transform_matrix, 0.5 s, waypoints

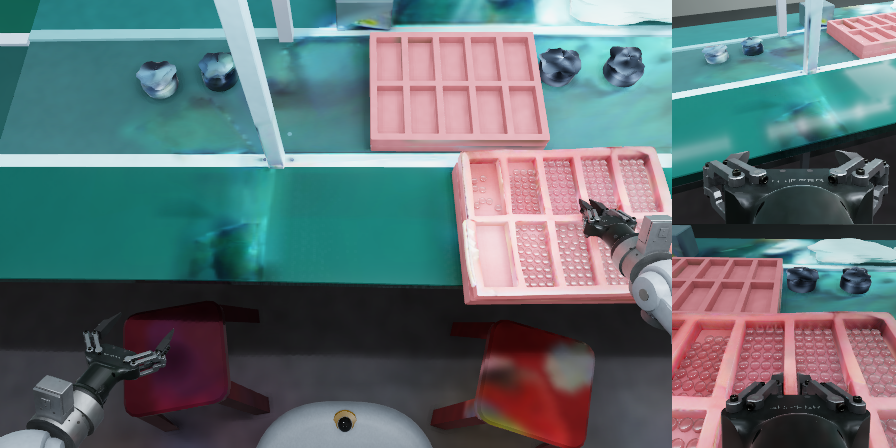R 562 -495 97, 78 2 -62, 3 -100 0, 16. L 298 353 152, 77 -19 -60, -26 -96 -3, 102. Camera 157 -12 1016, 36 3 -93, 2 -100 -3
right matrix: 0.620 0.028 0.784 0.562 0.014 -1.000 0.024 -0.495 0.784 -0.004 -0.620 0.097; gripper: 0.016
left matrix: 0.577 -0.261 0.774 0.298 -0.180 -0.965 -0.192 0.353 0.796 -0.028 -0.604 0.152; gripper: 0.102

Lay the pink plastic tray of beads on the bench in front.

right matrix: 0.613 0.026 0.789 0.563 0.013 -1.000 0.022 -0.487 0.790 -0.003 -0.614 0.112; gripper: 0.000
